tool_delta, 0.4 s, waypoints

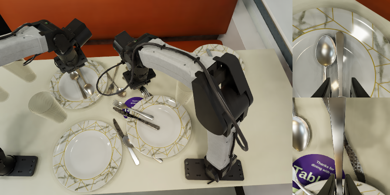R -40 602 352, -8 99 14, 87 0 50, 12. L -302 596 432, -19 94 29, 83 0 56, 23. Camera 688, -2 90 44, 100 2 0

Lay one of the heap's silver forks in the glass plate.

R464435496506502460488 L484535500493500522501
